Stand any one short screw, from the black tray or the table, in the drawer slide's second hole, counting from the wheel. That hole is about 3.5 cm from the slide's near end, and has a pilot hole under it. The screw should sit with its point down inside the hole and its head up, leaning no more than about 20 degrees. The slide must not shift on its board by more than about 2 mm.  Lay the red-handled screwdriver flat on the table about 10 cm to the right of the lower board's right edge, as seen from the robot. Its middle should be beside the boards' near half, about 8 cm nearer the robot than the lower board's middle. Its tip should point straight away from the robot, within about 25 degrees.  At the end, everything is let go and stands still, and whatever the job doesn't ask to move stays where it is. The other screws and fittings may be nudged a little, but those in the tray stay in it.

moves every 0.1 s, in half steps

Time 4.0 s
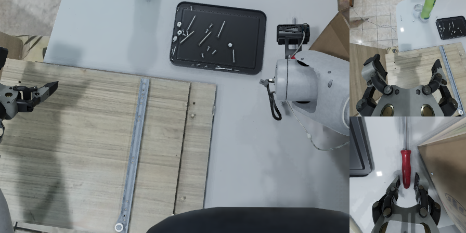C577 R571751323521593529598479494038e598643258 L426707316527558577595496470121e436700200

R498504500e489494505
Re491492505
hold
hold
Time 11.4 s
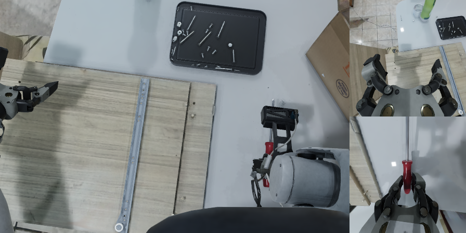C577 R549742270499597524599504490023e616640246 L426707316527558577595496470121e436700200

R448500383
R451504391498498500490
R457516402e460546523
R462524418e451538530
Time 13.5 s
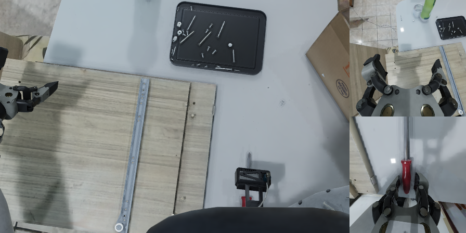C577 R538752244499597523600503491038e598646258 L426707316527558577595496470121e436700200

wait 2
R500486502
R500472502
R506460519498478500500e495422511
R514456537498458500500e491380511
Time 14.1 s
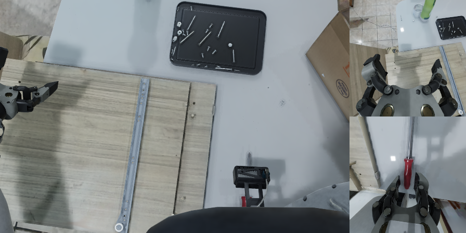C577 R538746246496598521600504502038e597637259 L426707316527558577595496470120e436700200

R525466564502442498500
R530482569500432496500
R537490574499430492500
R537494576501432492500
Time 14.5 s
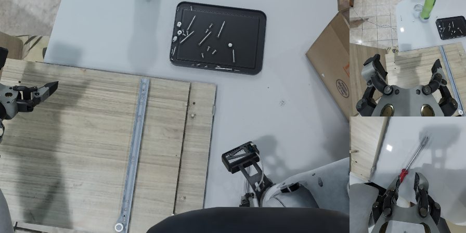C577 R541743256487598515590505544038e592616259 L426707316527558577595496470120e436700200

R537496576501432492500
R536498572501430492500
R536498572501430492500e475478497
R536498570501432490500e486492500
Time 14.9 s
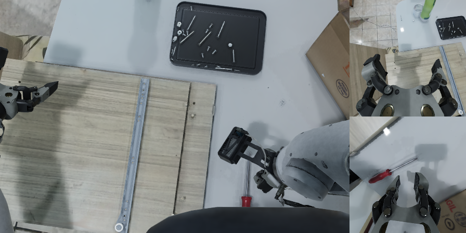C577 R547742271485599505549503587038e583606258 L426707316527558577595496470120e436700200

R530500571501434492500
R530500569501432494500
R530502569503432494500
R530504567503434492500
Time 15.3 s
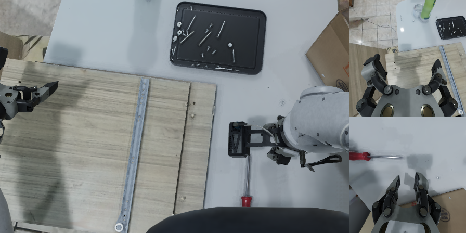C577 R552742284488599498500502600038e579607260 L426707316527558577595496470120e436700200

R527504563503432492500e499526510
R528504565503432494500e509530509
R523506564502434498500
R524506566504434498500
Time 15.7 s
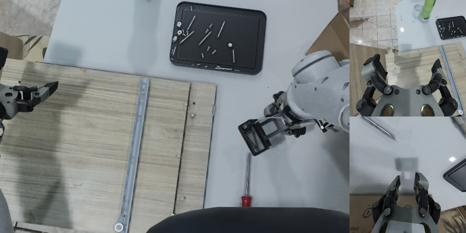C577 R557742298494600496449500586038e577612262 L426707316527558577595496470120e436700200

R523510558504438496500
R524510552504444496500
R519512540504454498500e497528508
R516512534504464498500e501526506
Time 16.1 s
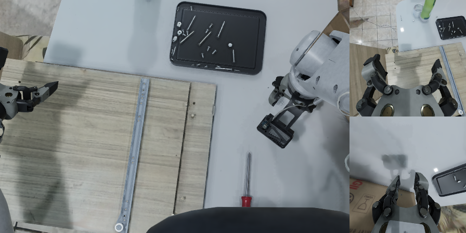C577 R562743308498600497420500560038e575617263 L426707316527558577595496470120e436700200

R508510521502476500500
R508506515502482500500
R505506507500490500500
R504504504500496500500
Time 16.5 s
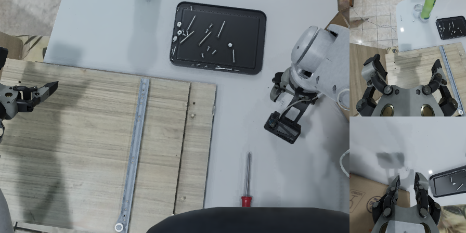C577 R562744311498600498414499551038e575619264 L426707316527558577595496470120e436700200

R504504500
hold
hold
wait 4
R500506500500498500475
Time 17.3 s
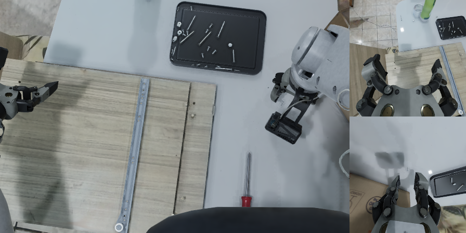C577 R563745311498600498414499550034e575620264 L426707316527558577595496470120e436700200

R500512502500498500475
R500512502500498498485
R498510502
R498512500
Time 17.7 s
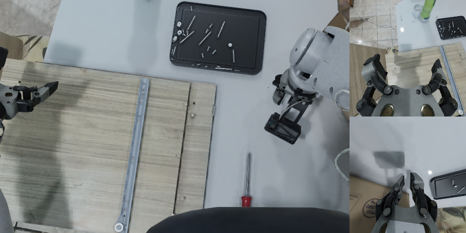C577 R563747311498600498413500549015e574622265 L426707316527558577595496470120e436700200

R500510500
R500512502500498500500
R500512504
R500512500
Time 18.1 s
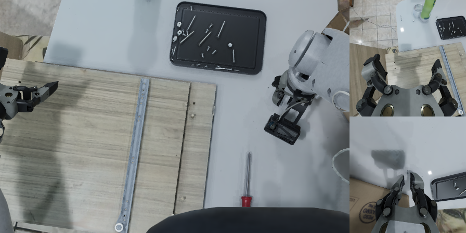C577 R563749311498600497413500549015e574624265 L426707316527558577595496470120e436700200

R498512500
R498512502
R498510500
R500506500
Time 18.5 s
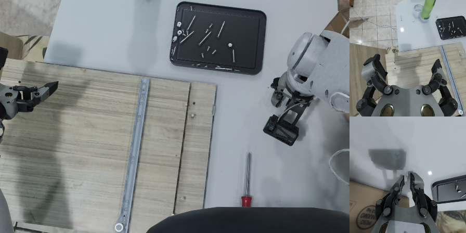C577 R563752311498600497413500549015e574626265 L426707316527558577595496470120e436700200

R500506502
R500506502
R498506502
R498504502
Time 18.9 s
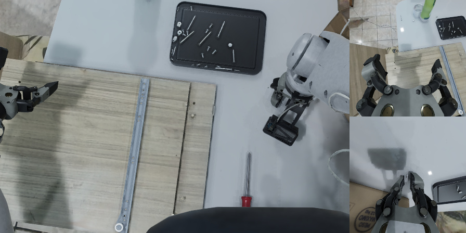C577 R563752311498600497413500549015e574627265 L426707316527558577595496470120e436700200

R500500500
R500500500
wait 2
R500500500500500500495
R500500500500500500495
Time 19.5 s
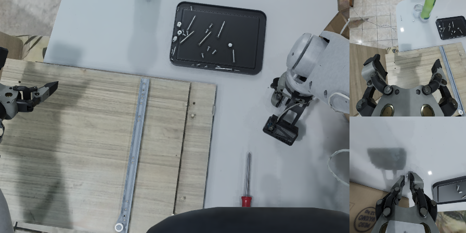C577 R563752312498600498413500549013e573627265 L426707316527558577595496470120e436700200

R500500500500500500495
R500500500500500500495
R500500500500500500495
R500500500500500500495
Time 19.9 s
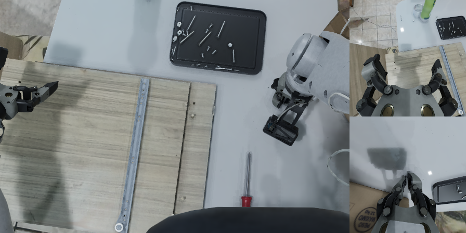C577 R563753311498600497413500549004e573627265 L426707316527558577595496470120e436700200

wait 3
R500500500500500500507
R500502500
R500506500
R500506500
R500500500
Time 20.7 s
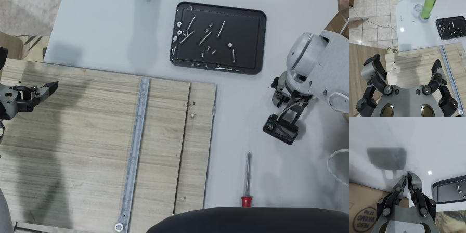C577 R563753312498600498413500549004e573627265 L426707316527558577595496470120e436700200

R500500500
hold
hold
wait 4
R500486500
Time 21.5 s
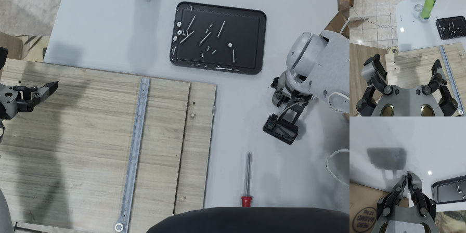C577 R563752312498600497413500549004e573627265 L426707316527558577595496470120e436700200

R500472498
R488460499502522500500
R478454499502542500500
R463468492500556502500
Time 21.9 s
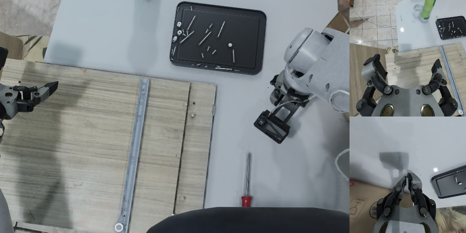C577 R560746311499600498425501566004e574622264 L426707316527558577595496470120e436700200

R457482493502564502500
R454492487500566502500
R456492487500568502500e516500498
R456494489500568502500e514502498
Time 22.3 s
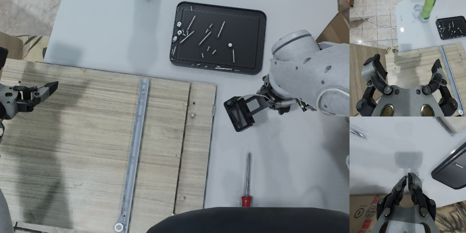C577 R551744308498600499467500594004e576620264 L426707316527558577595496470120e436700200

R454496485500568504500
R456498485500566502500
R456498485500566500500
R454496487500566500500
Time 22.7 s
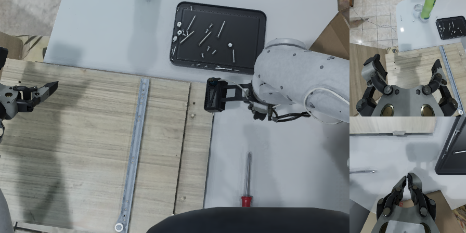C577 R543744306498600501518499598004e575621264 L426707316527558577595496470120e436700200

R454498483498566502500e512518501
R454498483500566502500e516524502
R454500481498568504500
R454500483498568502500
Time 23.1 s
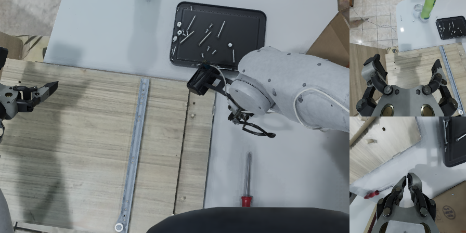C577 R534744303499600503564499577004e576625265 L426707316527558577595496470120e436700200

R456500485498568502500
R452500483498566502500
R452500485500566502500e508542501
R454502485500560502500e512548501
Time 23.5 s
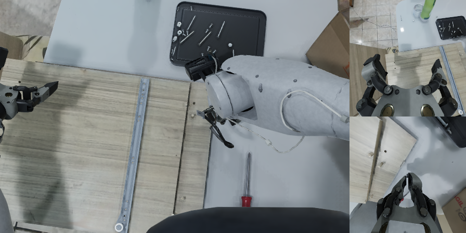C577 R526745300501600504593498537004e576631265 L426707316527558577595496470120e436700200

R458506483498558504500
R469506489498548502500
R473504493498536504500
R481502496500526502500
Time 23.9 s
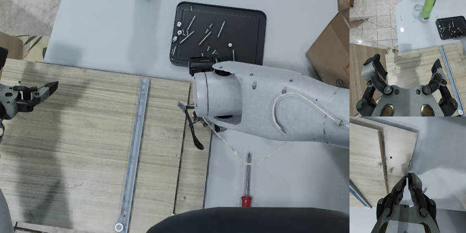C577 R520746298501600503600499506004e577638265 L426707316527558577595496470120e436700200

R488502497500520502500
R494500499500512502500e490492501
R498500500498506500500e484480504
R503496506
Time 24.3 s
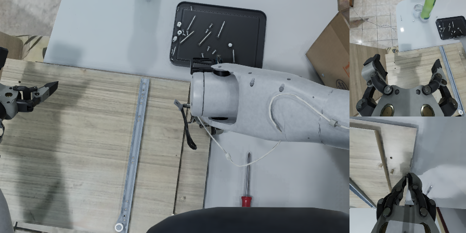C577 R518747297501600503600499499004e575638265 L426707316527558577595496470120e436700200

R498496504
R500496502
R500496504
hold
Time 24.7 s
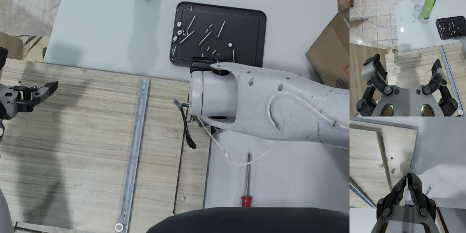C577 R518746297501600503600499499004e575638265 L426707316527558577595496470120e436700200

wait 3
R502502500
R502506500
R504510500
R504512500e488488501
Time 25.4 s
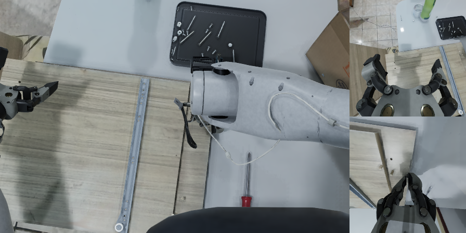C577 R519747298501600503600499499004e575638265 L426707316527558577595496470120e436700200

R504512498e484484502
R504506504
R500504504
hold
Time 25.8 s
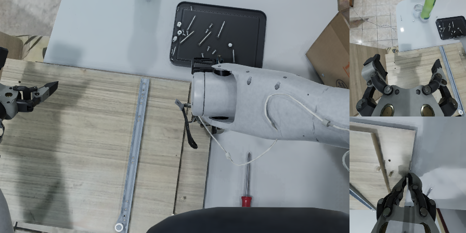C577 R519748298501600503600499498004e572636266 L426707316527558577595496470120e436700200

Re490488501
Re492488501
hold
hold
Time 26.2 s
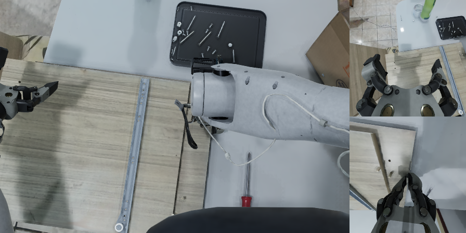C577 R519749298501600503600499499004e571635266 L426707316527558577595496470120e436700200

hold
hold
R500502498500500502514
R500500500500498502514
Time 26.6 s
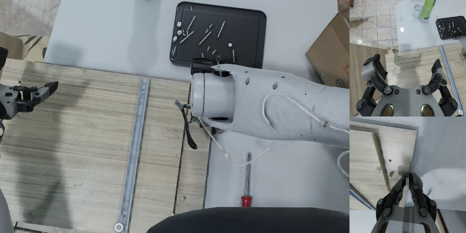C577 R519749298500600503600500499012e571635266 L426707316527558577595496470120e436700200

R502500500500500500509
hold
hold
hold
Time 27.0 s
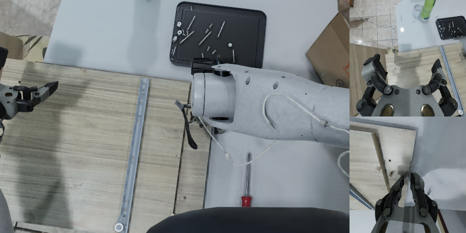C577 R519749298500600503600500499017e572635266 L426707316527558577595496470120e436700200

hold
R500498500506500499500
R500494500512500501500
R502492498524500501500
R502490500534500500500e522492498
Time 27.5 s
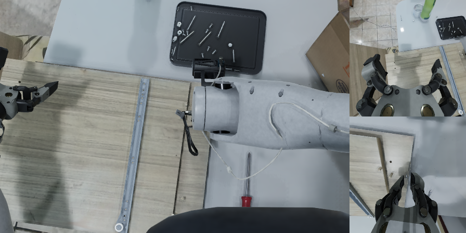C577 R519748299501599515600499499017e575635265 L426707316527558577595496470120e436700200

R499496490540498499500e520504498
R501496494548498499500
R498500486548500501500
R498504484546500501500e502550496
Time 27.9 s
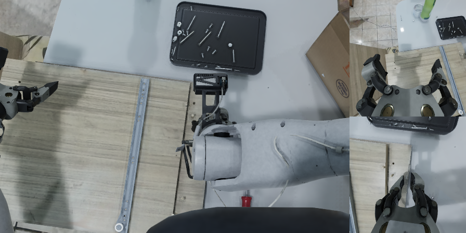C577 R520746300501585553600500498017e579642264 L426707316527558577595496470120e436700200

R498506484544498501500e485548496
R499504488548496499500
R498508484542498499500
R498512482534500498500e465552490
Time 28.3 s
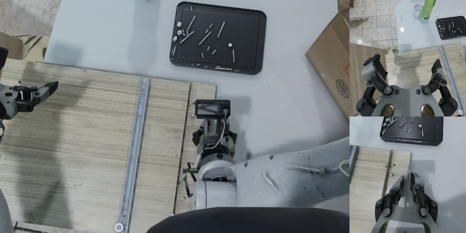C577 R520745300501561579600500498017e577653263 L426707316527558577595496470120e436700200

R497508488526500499500e461530494
R493504493520496498500
R496504496512498499500
R496504496
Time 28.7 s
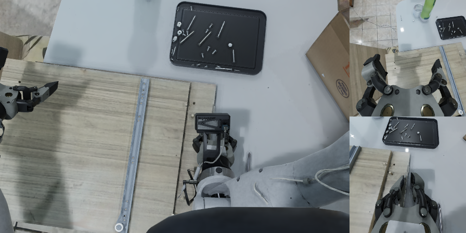C577 R520746299502551586600499498017e572657262 L426707316527558577595496470120e436700200

R494500499e482494502
R496500500e484492504
R494496503
R496498502
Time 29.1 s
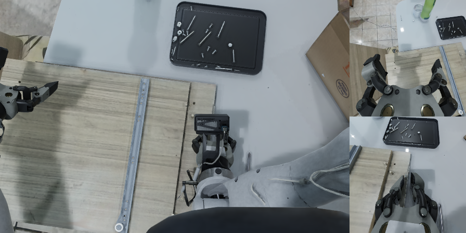C577 R520746298501551586600499499017e570657262 L426707316527558577595496470120e436700200

hold
hold
hold
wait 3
R500502502
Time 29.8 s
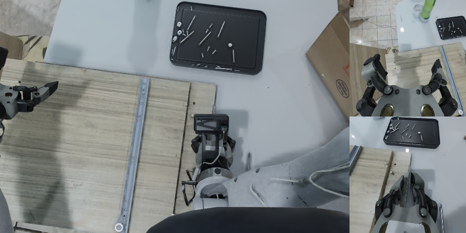C577 R520746299501551586600500499017e570657262 L426707316527558577595496470120e436700200

R500504504
R500506504
R500506500
R500504498e482494502
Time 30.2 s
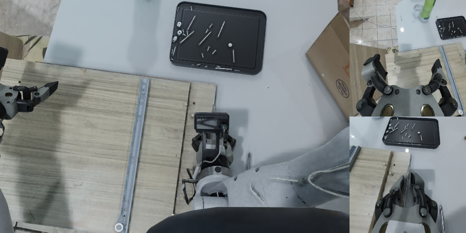C577 R520747299502551586600500498017e570656262 L426707316527558577595496470120e436700200

Re480490504
R496498502
hold
hold
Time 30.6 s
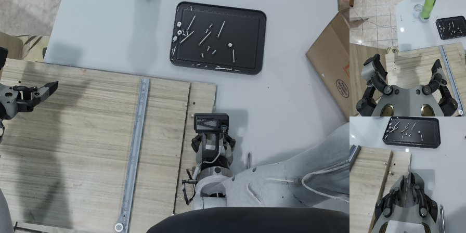C577 R520747299501551586600499499017e568655262 L426707316527558577595496470120e436700200

hold
hold
R500500500502500500488
R500504500502500500488
R500504498500500500495
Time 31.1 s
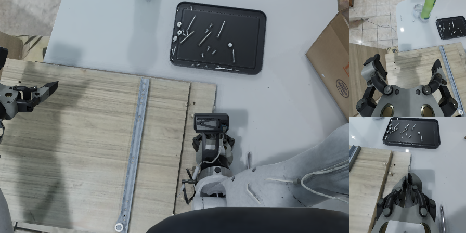C577 R520747299501550587600499499004e567656262 L426707316527558577595496470120e436700200

R500504498
R500504498
R500502496
R500502496
R500504496
R500504498
R500502498
R500500500
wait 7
R500486500
R502470500
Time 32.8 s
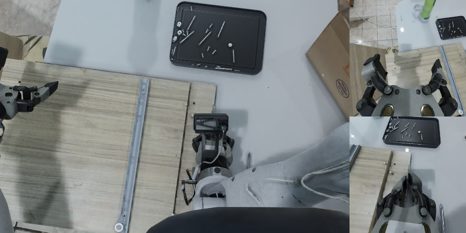C577 R520746299501551586600499499004e568653263 L426707316527558577595496470120e436700200

R491444491486502502500
R484428484472504501500
R460434470456506505500e498392516
R447452456442508505500e485394510
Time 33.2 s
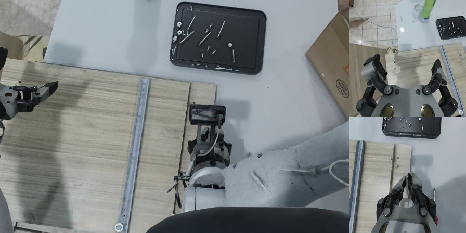C577 R516738290505575566600498494004e569640265 L426707316527558577595496470120e436700200

R425460442442504507500
R418472433443506509500
R415484423438508507500e462468498
R413488421439508509500e451478497
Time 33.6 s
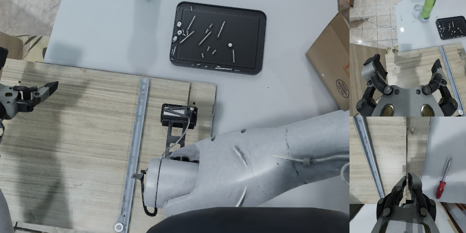C577 R500735272503597523599499490004e564631266 L426707316527558577595496470120e436700200

R415490429451506508500
R424498430457506507500
R434506437470504505500
R448508454484502504500e445492490
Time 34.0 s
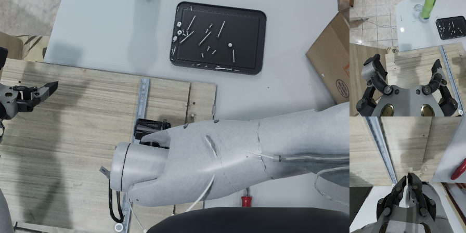C577 R486735257499600493599500486004e555632265 L426707316527558577595496470120e436700200

R464508466492500503500e449478490
R478506486
R487504495502498498500
R492502499
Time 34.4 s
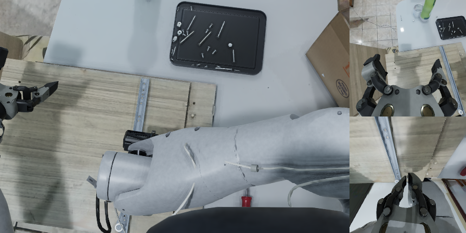C577 R481736253499600491599500486004e548630263 L426707316527558577595496470120e436700200

R496502502e483480494
R500500504e487478495
R503498512
R501498510
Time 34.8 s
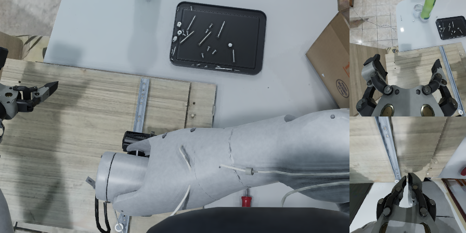C577 R481736252499600490599499486004e546628263 L426707316527558577595496470120e436700200

R501500508
R498500504
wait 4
R494500497498502502500
R487502491496502504500
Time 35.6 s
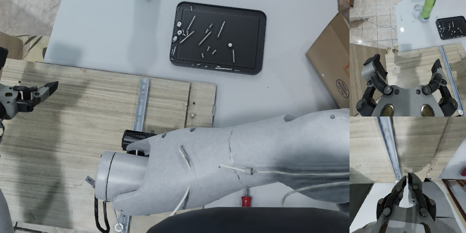C577 R481736253498600491599500486004e546628262 L426707316527558577595496470120e436700200

R471506479491500507500
R458510469487500510500e479512494
R460512470489500509500e477510493
R471514477493498507500
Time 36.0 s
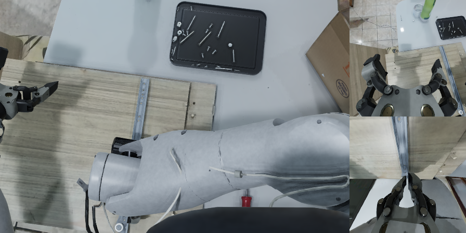C577 R473738248492598484599506486004e543631262 L426707316527558577595496470120e436700200

R484516486494500505500
R493516491
R498512496
R498508496
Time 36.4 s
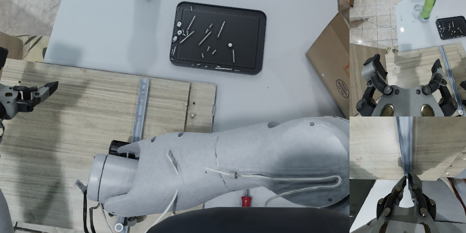C577 R472740247491598482599507485004e542633261 L426707316527558577595496470120e436700200

R500504496
hold
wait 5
R502502496
R502504496
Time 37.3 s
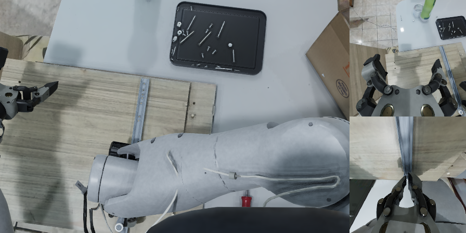C577 R472741246491598482599507485004e542633261 L426707316527558577595496470120e436700200

hold
R500504502
R500504502
R500504502
